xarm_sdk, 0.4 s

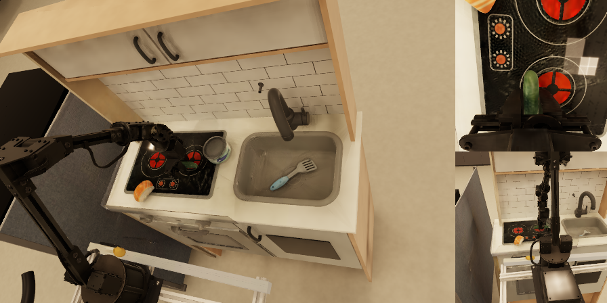R 305 1 110, -2 2 -100, 99 10 -2, 17. Camera 24 -500 767, 39 46 -80, 25 -88 -40
arm.set_servo_cartesian([304.9, 1.4, 109.6, -178.7, -1.2, 95.8])
arm.set_gripper_position(277)

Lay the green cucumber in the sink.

arm.set_servo_cartesian([323.4, -83.4, 146.1, -180.1, -0.5, 112.4])
arm.set_gripper_position(27)
